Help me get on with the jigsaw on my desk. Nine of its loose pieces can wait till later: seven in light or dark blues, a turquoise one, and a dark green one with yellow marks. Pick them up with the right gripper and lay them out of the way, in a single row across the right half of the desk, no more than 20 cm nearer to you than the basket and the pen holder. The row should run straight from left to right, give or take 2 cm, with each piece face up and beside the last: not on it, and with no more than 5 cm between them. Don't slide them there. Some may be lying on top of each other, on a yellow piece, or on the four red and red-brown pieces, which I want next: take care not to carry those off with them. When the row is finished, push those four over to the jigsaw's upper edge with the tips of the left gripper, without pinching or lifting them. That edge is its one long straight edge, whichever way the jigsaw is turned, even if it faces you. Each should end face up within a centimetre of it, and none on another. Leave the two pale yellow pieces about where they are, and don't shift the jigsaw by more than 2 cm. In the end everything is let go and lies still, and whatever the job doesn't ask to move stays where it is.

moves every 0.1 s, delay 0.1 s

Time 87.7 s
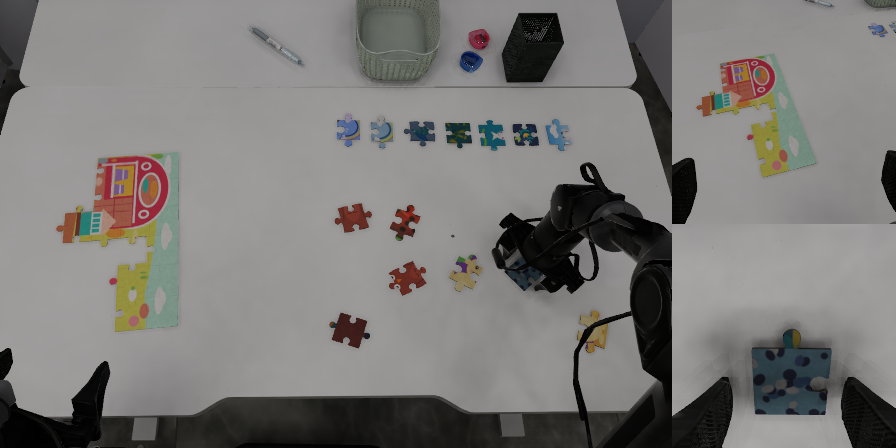C564 R578713331501600502564501423059 L425655281509553584599502489100

R500514496
R500514496
R500515496
R500500500500500500500
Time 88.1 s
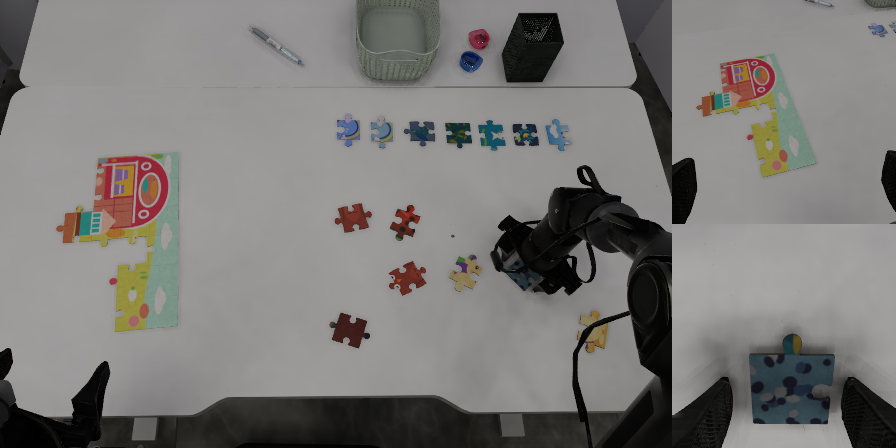C564 R577715331501600502564501423059 L425655281509553584599502489100

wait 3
R500501499500500500479
R500501499500500500479
R500501499500500500489
hold
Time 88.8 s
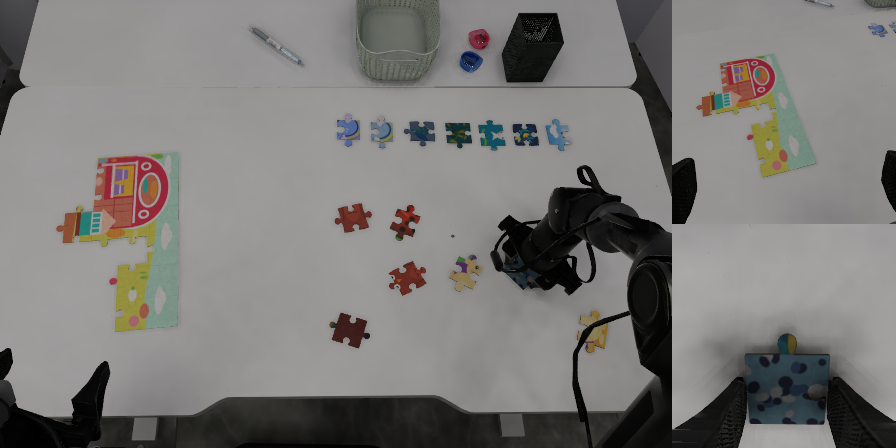C564 R577715331501600502564501423043 L425655281509553584599502489100

hold
hold
R500501499500500500506
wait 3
R501488502501499500490
R503475506
R512467519503493500490
R521464532504487499490
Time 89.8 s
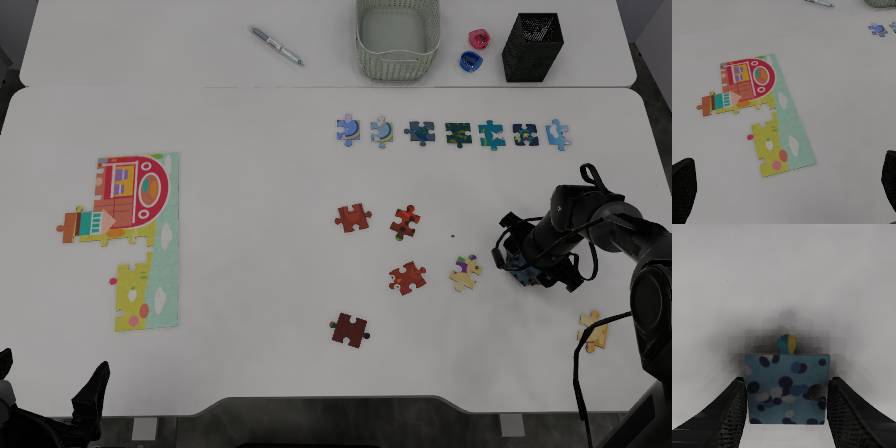C564 R578712332501600504564502423043 L425655281509553584599502489100

R533469551507480498490
R540474563509475497490
R545484569510472496490
R546490570510470496490
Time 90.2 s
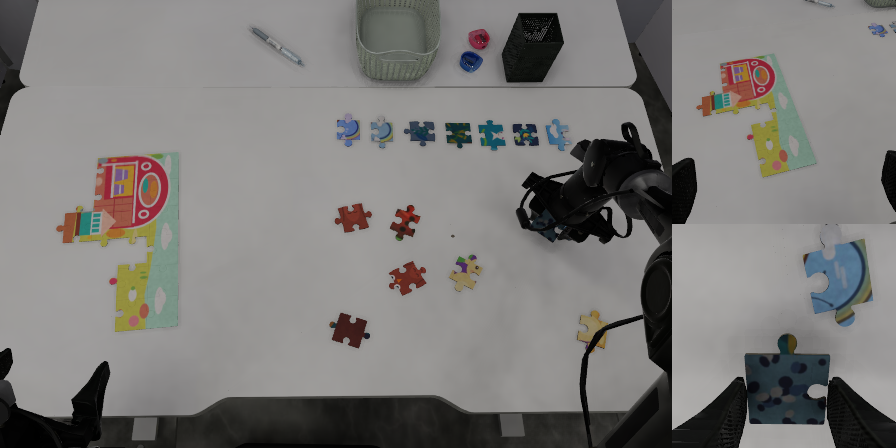C564 R588702350502599514579507439043 L425655281509553584599502489100

R546495570510470495490
R545497571511470494490
R544501570511471492490
R544505570511472491490
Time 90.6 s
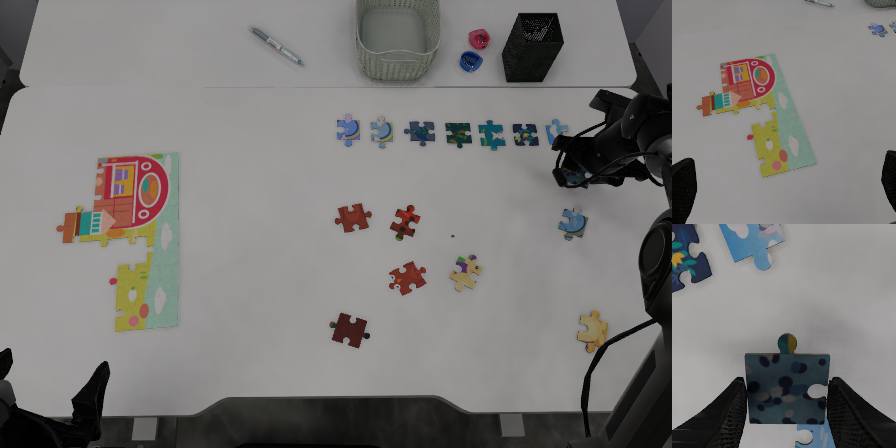C564 R602701370501597525593508465043 L425655281509553584599502489100

R539512561510475492490
R534517551508479492490
R523520533506485494506
R515520520504491496500
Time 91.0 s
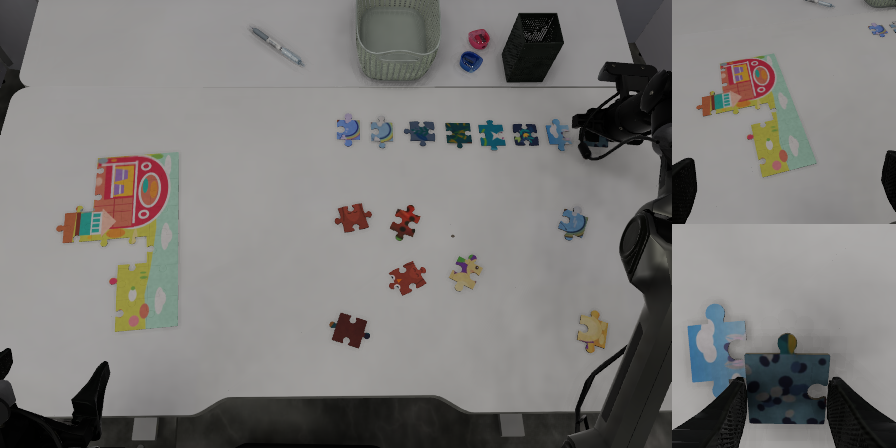C564 R616706392501593538600502493043 L425655281509553584599502489100

R507520507501495499500
R504520501
R500513499
R497512500499500501500
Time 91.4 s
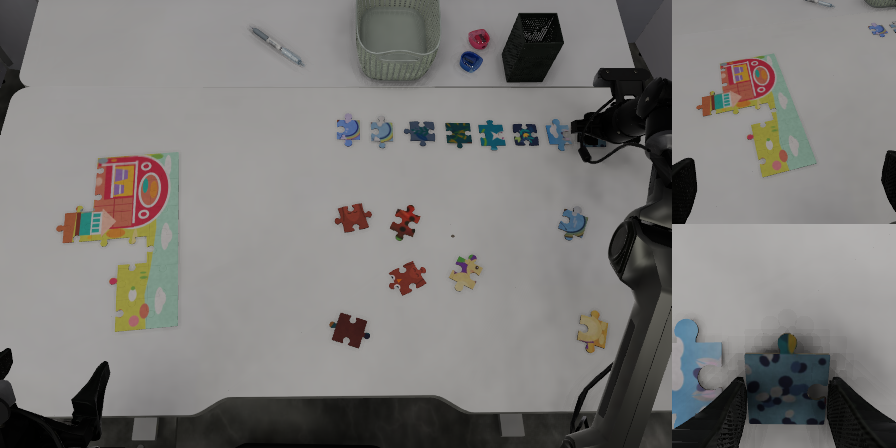C564 R618712397500592540600499501043 L425655281509553584599502489100

R498509500499501500514
R499506500499501500512
R500504499499500500506
hold
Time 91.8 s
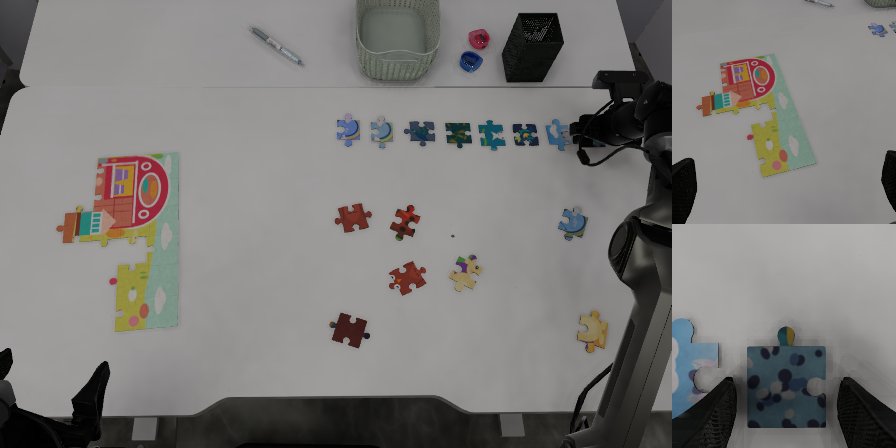C564 R618714397500592540600500500055 L425655281509553584599502489100

hold
hold
hold
hold
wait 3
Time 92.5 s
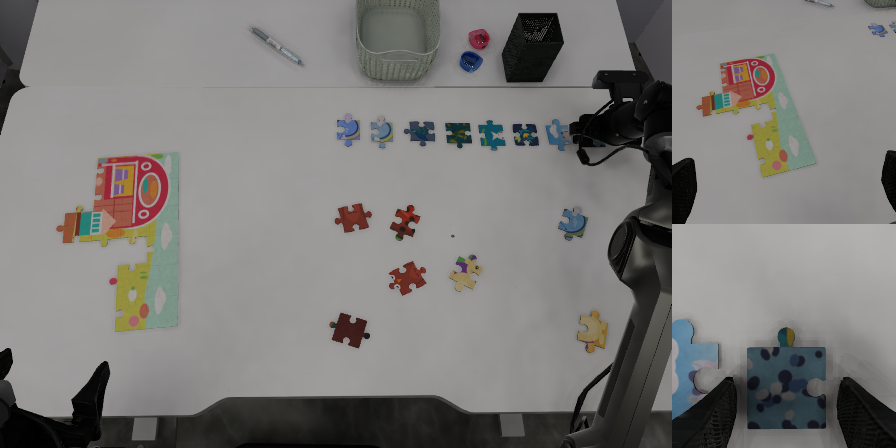C564 R618714397500592540600500500054 L425655281509553584599502489100

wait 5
R501485499500501499500
R502469498
R495463478495506500500
R489459459491512502500
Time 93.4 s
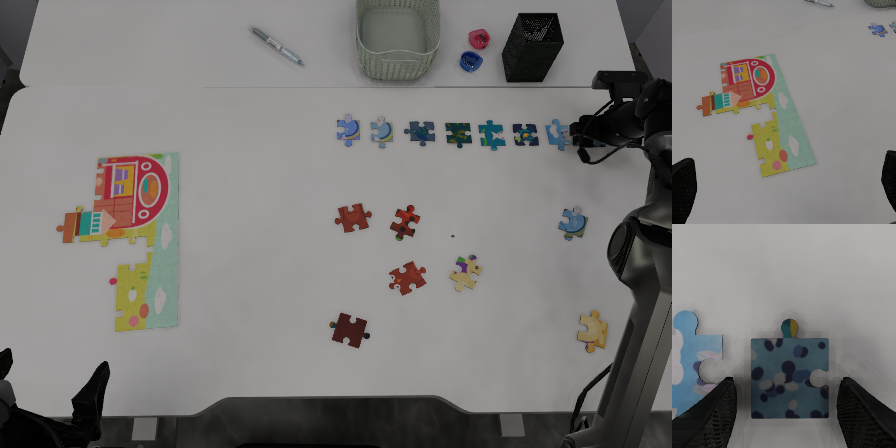C564 R618714396500593538600500500054 L425655281509553584599502489100

R481467439487519503500
R477478428485523504500
R476490424483524503500
R476497424482523502500
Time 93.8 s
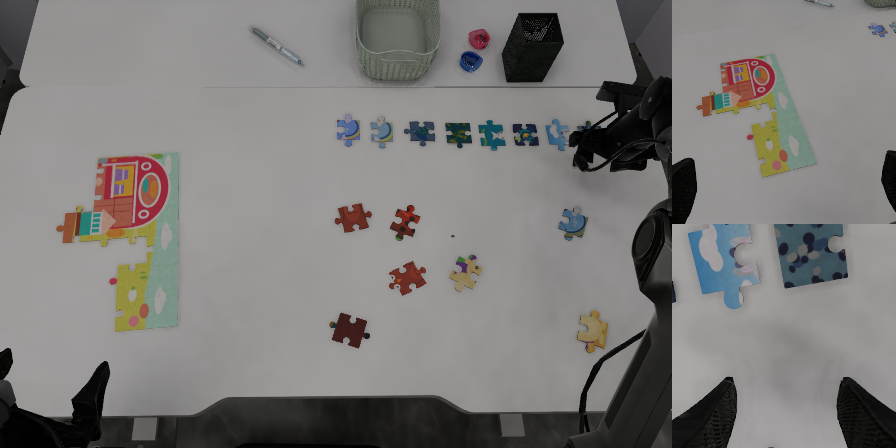C564 R610704374500598518598503480054 L425655281509553584599502489100

R482502441487519500500
R487506456491515499500
R494512475496510499500
R498516487498505499500
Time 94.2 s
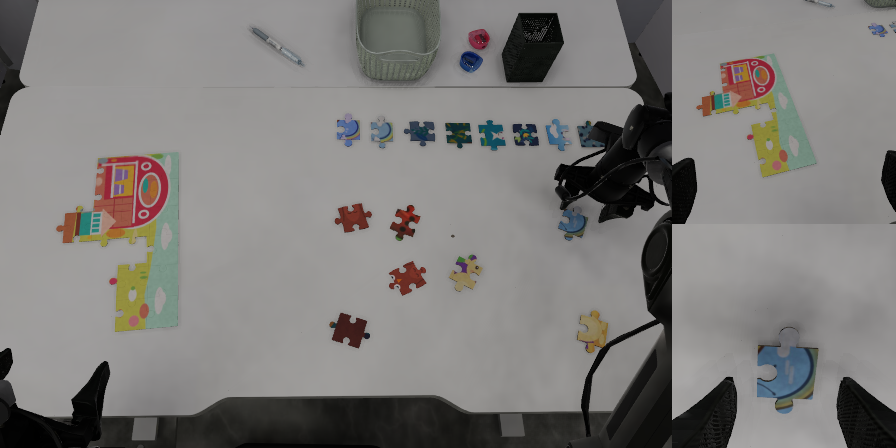C564 R603706355501600501592500461054 L425655281509553584599502489100

R500510498501503500500
R499504503502502500500
R499501503
R499500503
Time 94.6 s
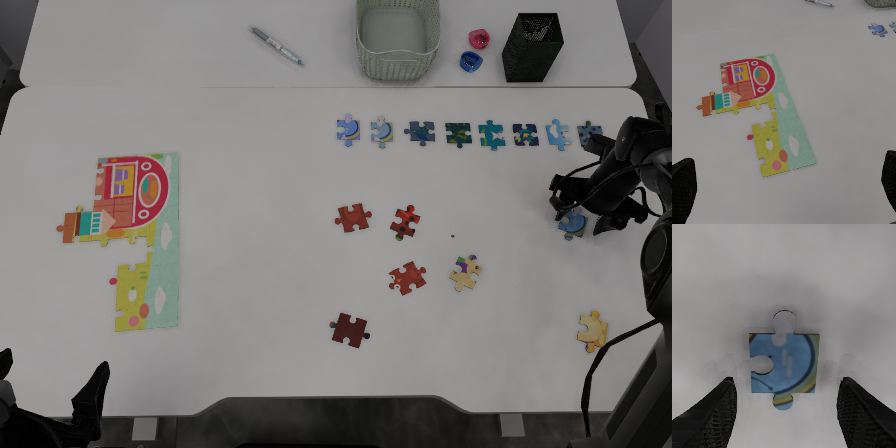C564 R602710351501600498591499458054 L425655281509553584599502489100

R500500503
R500499503
R500499502
hold
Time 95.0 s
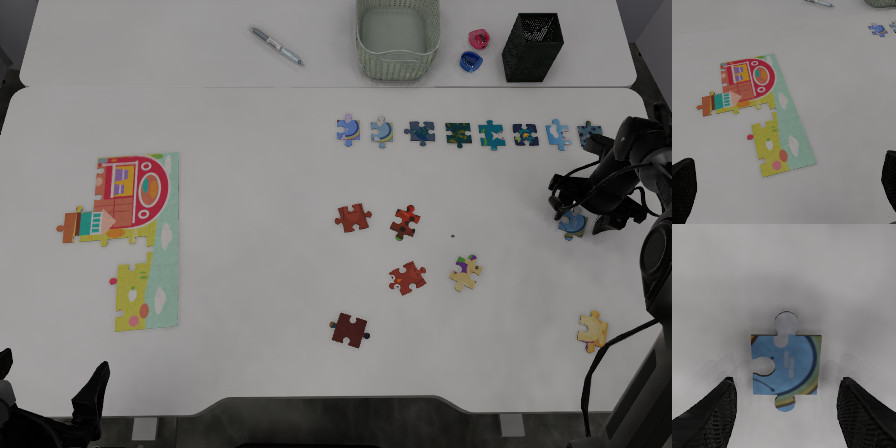C564 R602710352501600498590499457054 L425655281509553584599502489100

hold
hold
R500499502
R500498502
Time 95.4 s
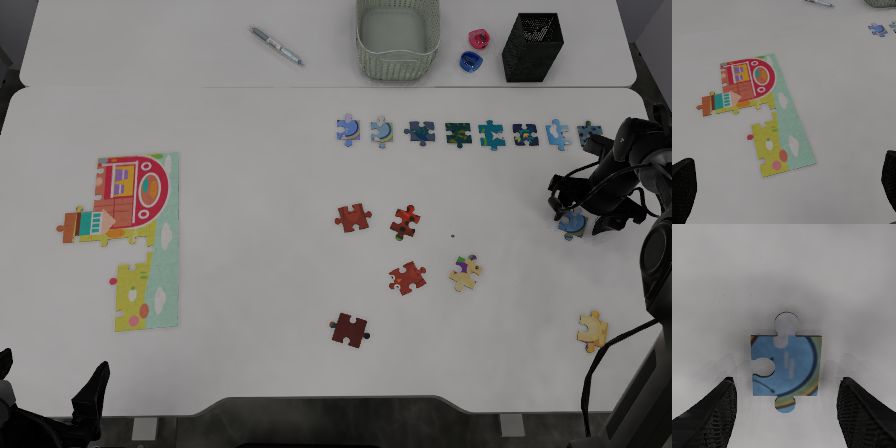C564 R602711352501600498590499457054 L425655281509553584599502489100

R500498501
R500498501
R502500501502501500500
R503503502
R504504502503501500500
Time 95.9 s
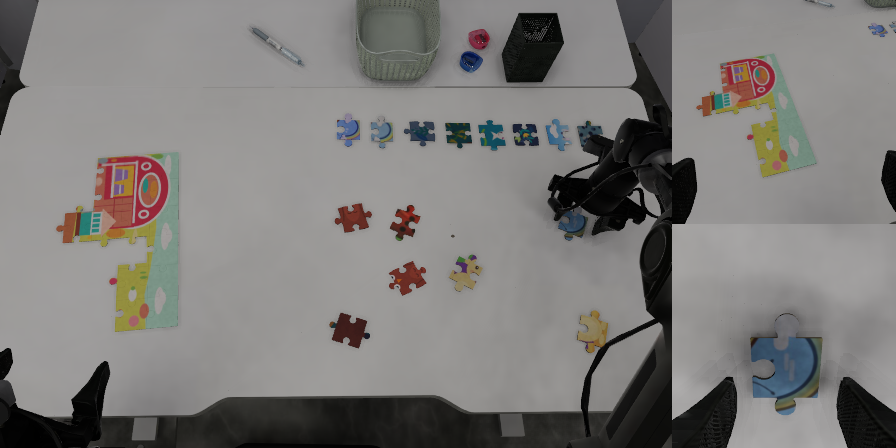C564 R602711352501600499590499457054 L425655281509553584599502489100

R502505502
R500507501
R499506501
R500508501
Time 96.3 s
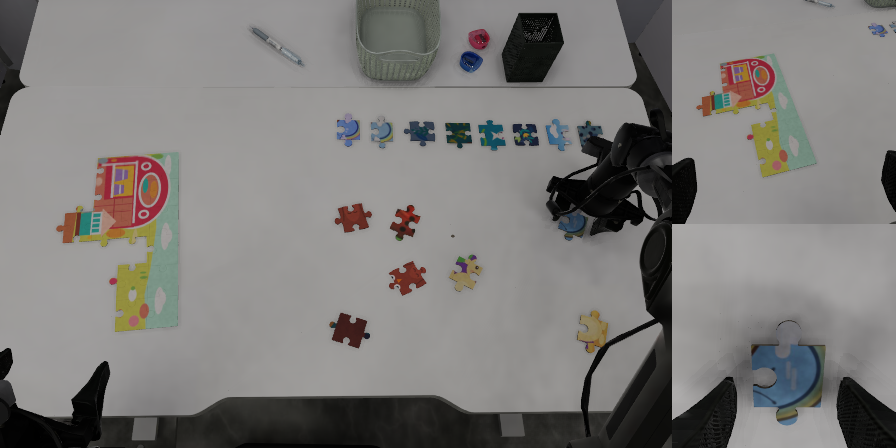C564 R602712352501600501590499457054 L425655281509553584599502489100

R500509500
R500507500
R500507500
R500508500
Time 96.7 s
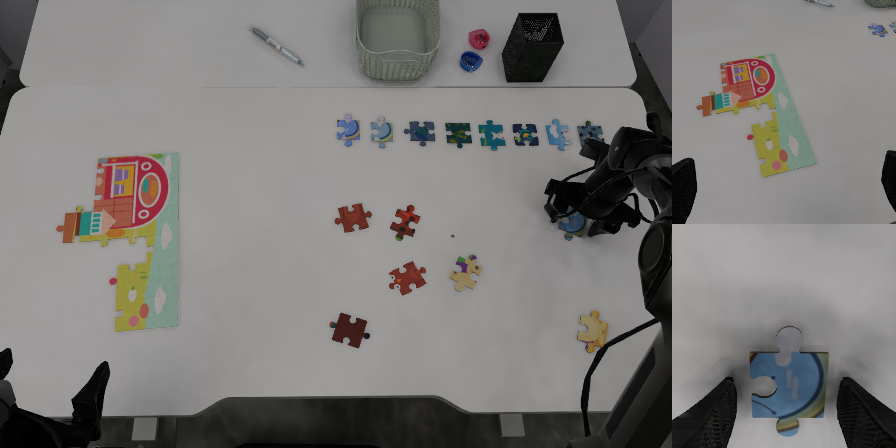C564 R602715353501600501590499457054 L425655281509553584599502489100

R500500500
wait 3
R500501500500500500481
R500501500500500500481
R500501500500500500490
